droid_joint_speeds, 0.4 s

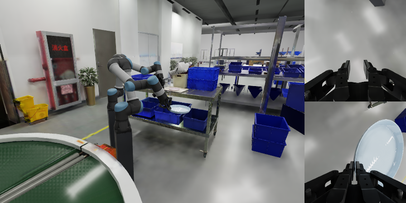R joints -252 -114 134 -120 -60 -160, 346 -537 229, 52 1 -86, 86 1 52, 4. L joints -222 -81 98 -128 -109 131, 495 -76 294, 3 -47 -88, -5 88 -47, 28. Camera -220 -1634 659, 34 89 -29, 93 -36 0

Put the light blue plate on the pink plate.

[0.63, -0.11, 0.03, 0.06, 0.01, 0.03, 1.00, 0.00, 0.00, 0.00, 0.00, 0.00, 0.00, 0.67]
